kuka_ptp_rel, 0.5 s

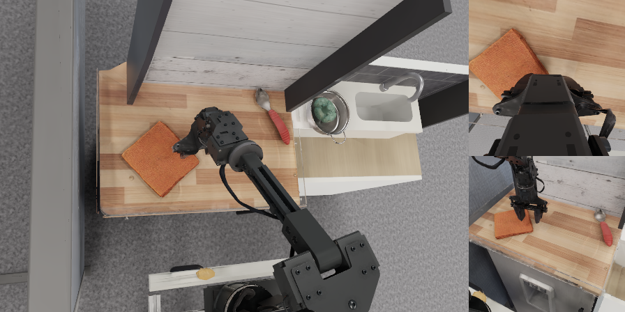R joints 15 14 26 2 50 2, 292 73 38, -2 0 -100, 17 -99 0, 38. Camera 146 251 716, 18 -34 -92, -5 -94 34

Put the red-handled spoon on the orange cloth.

PTP_REL {A1 -21.30, A2 6.80, A3 -10.46, A4 -0.23, A5 4.41, A6 -37.97}
GRIP(38.1)
